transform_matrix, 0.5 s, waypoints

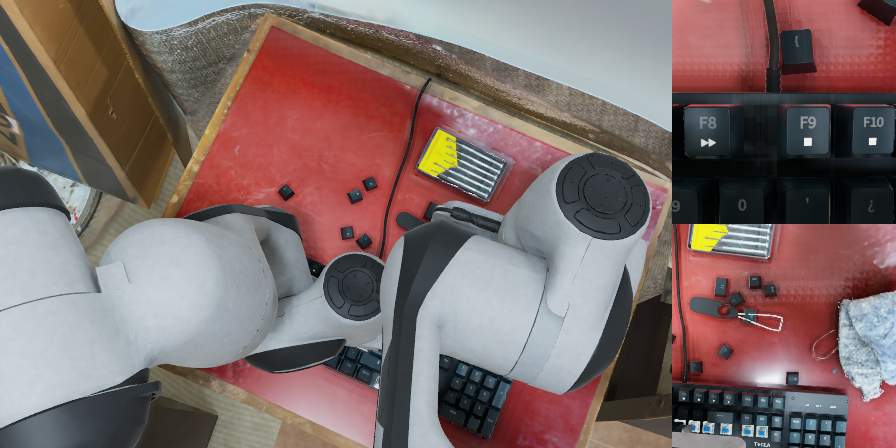R 332 -232 303, -1 2 -100, -3 -100 -2, 78. L 261 -85 49, 1 -1 -100, -10 -100 1, 15. Camera 117 -108 1166, 23 8 -97, 31 -95 0
right matrix: 1.000 -0.027 -0.007 0.332 -0.027 -0.999 0.018 -0.232 -0.007 -0.018 -1.000 0.303; gripper: 0.078
left matrix: 0.995 -0.100 0.007 0.261 -0.100 -0.995 -0.007 -0.085 0.008 0.007 -1.000 0.049; gripper: 0.015

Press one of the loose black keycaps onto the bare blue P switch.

left matrix: 0.995 -0.096 0.004 0.261 -0.096 -0.995 -0.001 -0.086 0.004 0.001 -1.000 0.044; gripper: 0.012
